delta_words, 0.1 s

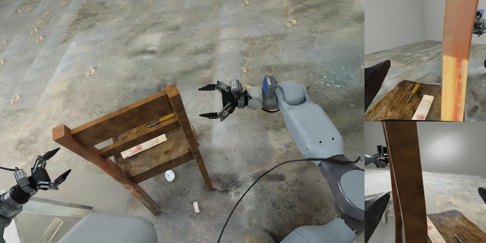R -86 655 521, -100 -7 2, 3 -10 99, 101. L -549 661 362, 80 -9 60, 60 7 -79, 101. Camera 1419, -18 81 56, 98 21 0

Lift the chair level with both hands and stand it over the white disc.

R right 1 down 3 near 7 tipnear 1 ccw 1 L left 1 down 2 near 3 tipaway 0
